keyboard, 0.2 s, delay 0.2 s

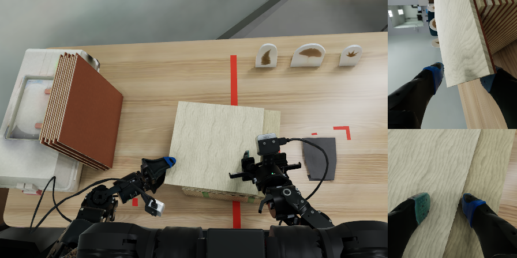R 69 829 267, -19 65 74, 98 11 16, 35. L -145 836 245, 82 25 52, -22 97 -13, 43. Camera 928, -10 92 38, 99 11 0

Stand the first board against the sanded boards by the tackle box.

R> d1 r1 w1 x1
